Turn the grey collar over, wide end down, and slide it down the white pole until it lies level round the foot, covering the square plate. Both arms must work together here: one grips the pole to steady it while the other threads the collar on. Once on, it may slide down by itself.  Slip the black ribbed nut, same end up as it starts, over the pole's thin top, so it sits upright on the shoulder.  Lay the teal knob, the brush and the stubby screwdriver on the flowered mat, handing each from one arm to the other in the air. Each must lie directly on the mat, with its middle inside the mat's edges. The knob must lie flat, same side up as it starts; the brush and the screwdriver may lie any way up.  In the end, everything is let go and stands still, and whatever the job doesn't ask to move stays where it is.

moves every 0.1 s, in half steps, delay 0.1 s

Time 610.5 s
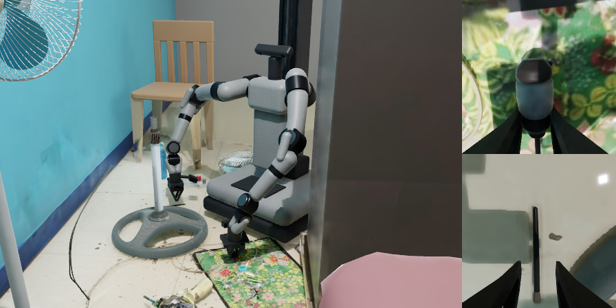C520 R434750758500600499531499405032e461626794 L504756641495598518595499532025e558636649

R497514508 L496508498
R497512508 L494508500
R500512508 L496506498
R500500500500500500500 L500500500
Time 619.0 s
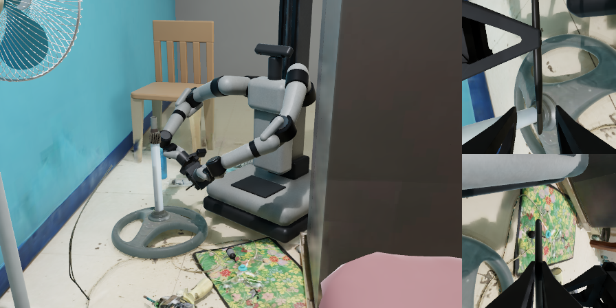C520 R472697703569557456532421448006e457627786 L461697690466565568563569465036e549623647

R496502501 L499518517
L498518513
L498518513
L498516513
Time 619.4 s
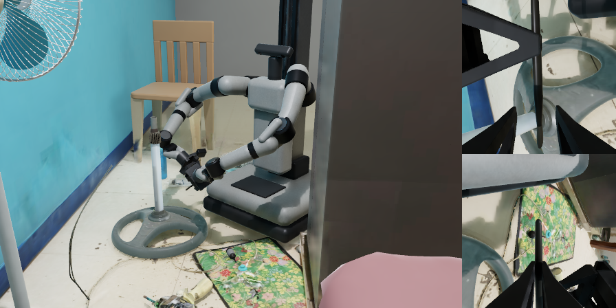C520 R472697703569557456532421448006e457627786 L461699693466565568563569465036e548625648

L501514510
L501512504
L503512500
L503510500
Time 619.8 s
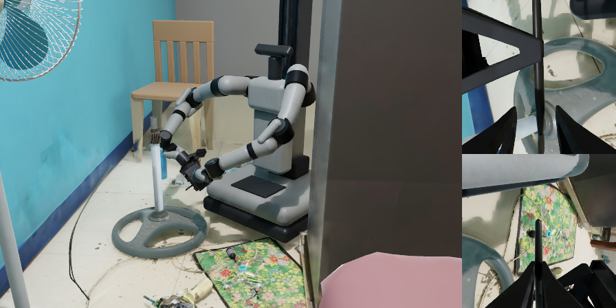C520 R471697703569557456532421447006e457627786 L460700695466565568563569465036e547626649

L503508500
L503508500
L503508500
L503508500
L503508500
L501506499
hold
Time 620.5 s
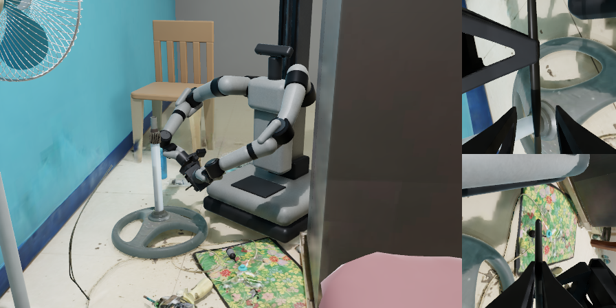C520 R471697703569557456532421447006e457627786 L460701695466566567563569465036e547626649

hold
hold
hold
L501502501500500500464
L501500501500500500464
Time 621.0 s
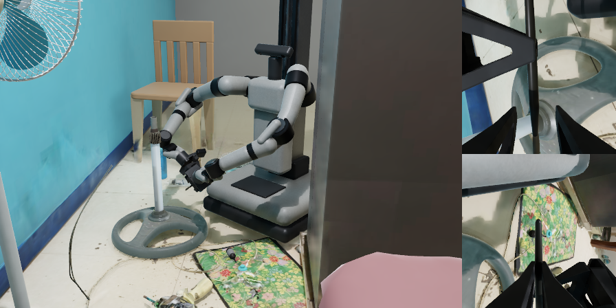C520 R471697703569557456532421447006e457627786 L460701694466566567563569465029e547626649

L501500501500500500478
L500500500500500500494
L500500500500500500494
L500500500500500500494
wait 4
R501500499500500500520
R501500499500500500520
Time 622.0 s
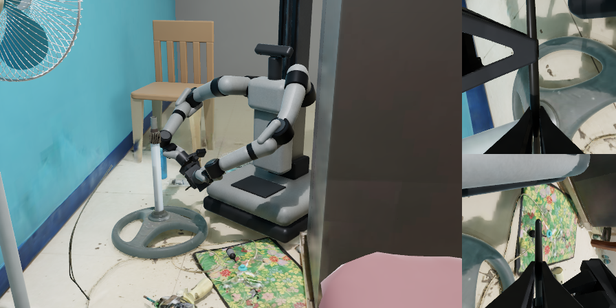C520 R471697703569558456532421447008e457627786 L460701695466565567563569465006e547626649

R500500500500500500516
hold
hold
hold
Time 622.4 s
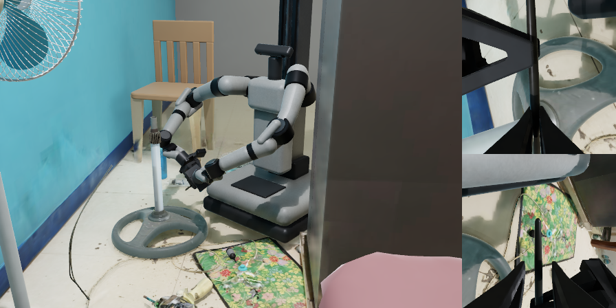C520 R471697703569558456532421447025e457627786 L460701695466565567563569465006e547626649

hold
R477480516
R453460531
R459468523
R485490508
R506500500
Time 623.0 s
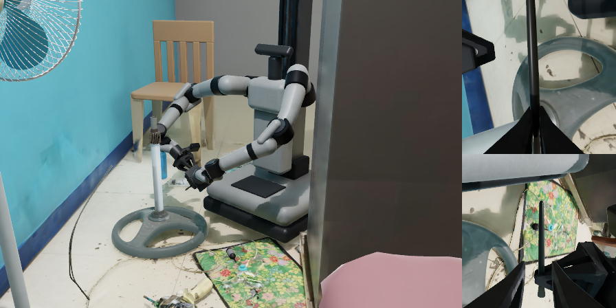C520 R463692707567559456533422447025e456622788 L460701695466565567563569465006e547626649

R508502500
R508502500
R508502500
R508502500
R507502502
R507502502
R507502502
R507502502
R507502502
R504502502
hold
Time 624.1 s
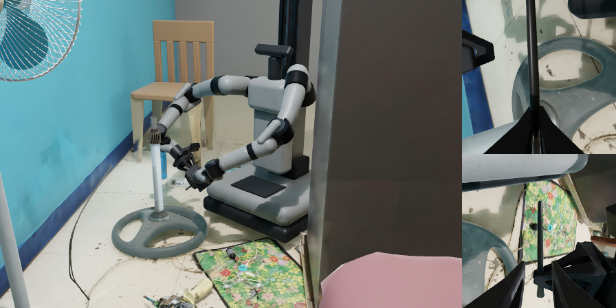C520 R464692707568559456533422447025e456622787 L460701695466565567563569465006e547626649

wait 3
L503508495500496497494e501500499
L511534477498484489494e507500499
L527572449494470476494e514500495
L551606414489456464494e522500494
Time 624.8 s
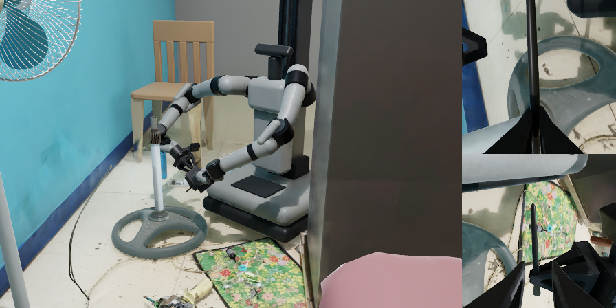C520 R464692707568558456533422447025e456622787 L461705693465568565568566469006e548626649

L577630379482444457494e529496490
L609640361476440449494e532496490
L636636346473438446494e532494490
L657620340470438446494e532494490
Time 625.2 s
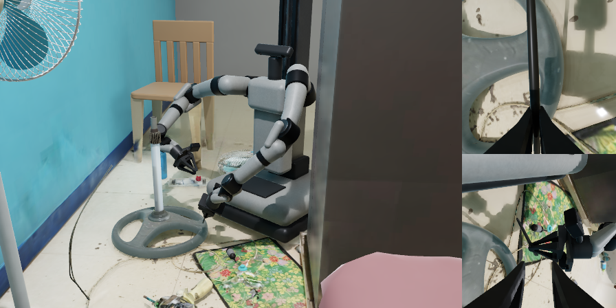C520 R464692707568558456533422447025e456622787 L478731671469585542593537493006e552626648

L671600346467444449494e532494490
L663570367470452454494e529494493
L634544398476464465494e520494495
L584520435487478479494e511496498
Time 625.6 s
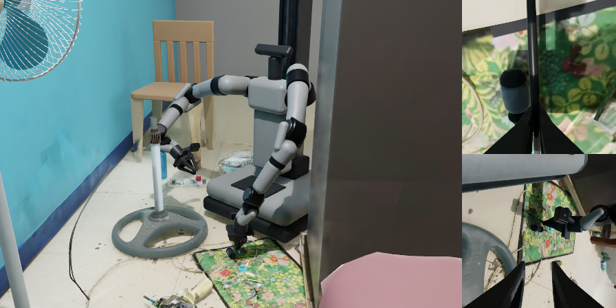C520 R464692707568558456533422447025e456622787 L511750644491599514597506524006e558625646

L533506471493490493494e504498499
L506500489
hold
hold
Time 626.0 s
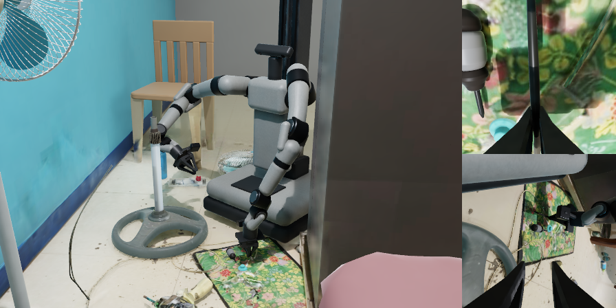C520 R464692707568558456533422447025e456622787 L519752637497600509595500531006e560625646

hold
L499508499
L499516499
L499520501
L497518505
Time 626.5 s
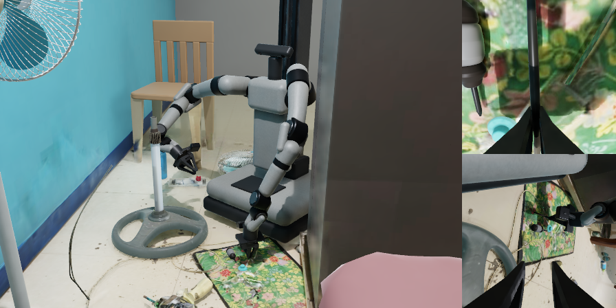C520 R464692707568558456533422447025e456622787 L520754636497600508595500532006e559626646

L494516505
L493514501
L496516501
L496512501
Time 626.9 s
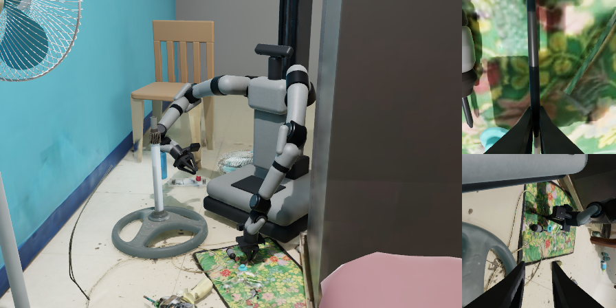C520 R464692707568558456533422447025e456622787 L520757636498600508595500532006e558629647

L496506501
L496502501
L496502501
L496502501
L496502501
L496502501
L496502501
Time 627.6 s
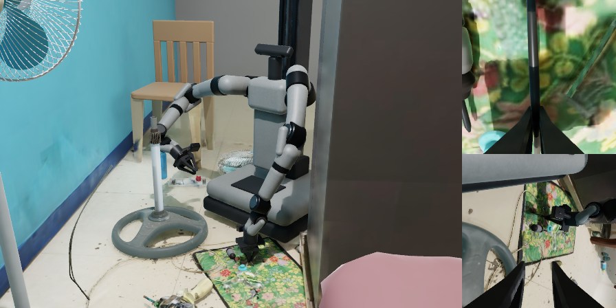C520 R464692707568558456533422447025e456622787 L520757636498600509595500532006e558630648

L496502501
L496502501500502500522
L497502503500502500522
L497502503500500500518
L496502504
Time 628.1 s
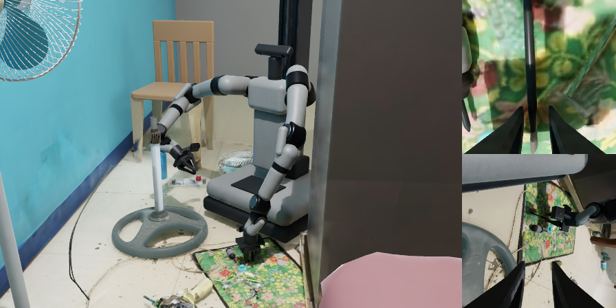C520 R464692707568558456533422447025e456622787 L520757636498600509595499531024e558630648

L496502504
L497502505
L496502504
L497468503
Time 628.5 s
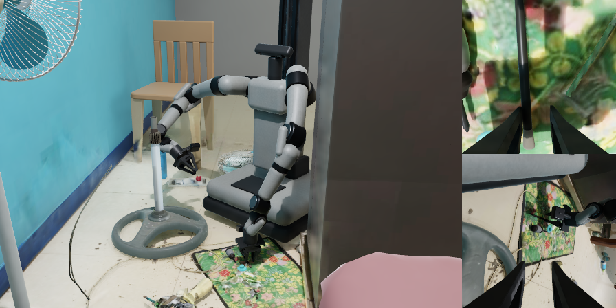C520 R464692707568558456533422447025e456622787 L520757636498600509595499531025e558629647

L499432499
L465412488
L444416459
L457450474
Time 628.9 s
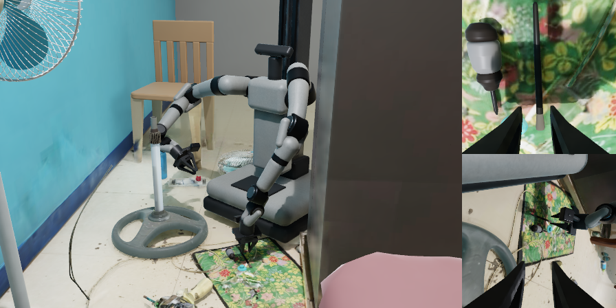C520 R464692707568558456533422447025e456622787 L515746636497600510595500530026e559621645

L479480497
L501502510
L504504510
L502502509
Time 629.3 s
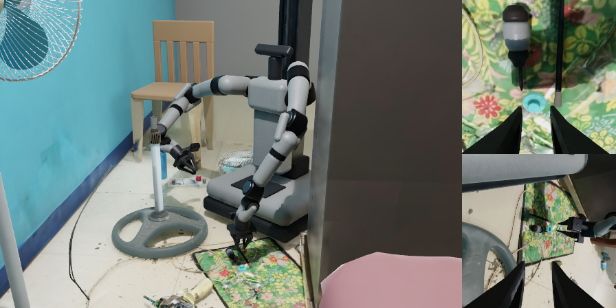C520 R464692707568558456533422447025e456622787 L511741632496600508595501531026e558617645

L502500509
L502502509
L503500506
L504500504
L503500506
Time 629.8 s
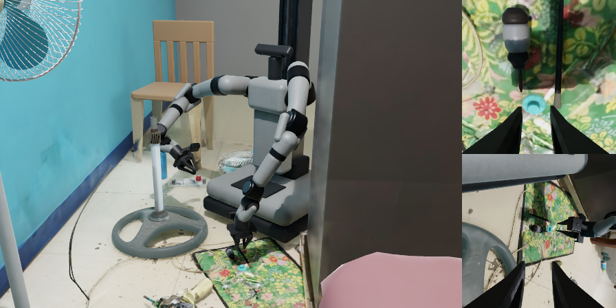C520 R464692707568558456533422447025e456622787 L511741633496600508595501531026e558617645

L504502504
L504502504
L504500504
L504500504
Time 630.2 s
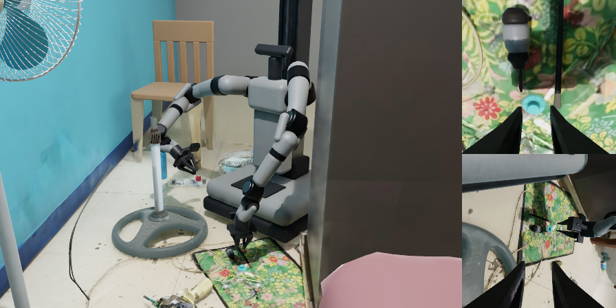C520 R464692707568558456533422447025e456622787 L511741633496600508595501531026e558617645

L503500506
L503502506
L504502504
L504500504
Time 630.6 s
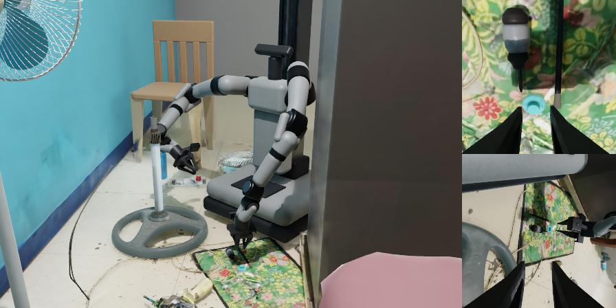C520 R464692707568558456533422447025e456622787 L511741633496600508595501531026e558617645

L504500504
L504502504
L504502504
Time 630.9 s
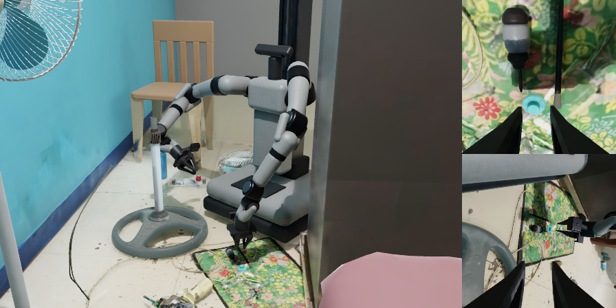C520 R464692707568558456533422447025e456622787 L511741633496600508595501531026e558617645

L504500504
L504500504
L504502504
L503502506
L504502504
L504500504
L504500504
L503500503
L503502503
L503502503
L503500503
L501500504
L503502503
done
